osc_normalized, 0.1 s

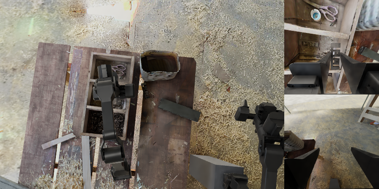R 351 -262 294, 77 -1 -64, -2 -100 -1, 86. L 359 315 127, 8 -17 -98, 14 -97 18, 23. Camera 186 195 1480, 13 1 -99, 10 -100 1

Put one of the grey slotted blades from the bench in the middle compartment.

[0.000, 0.000, 0.000, 0.000, 0.000, 0.000, -1.00, 0.010, 0.032, -0.003, 0.000, -0.019, -0.039, 0.53]
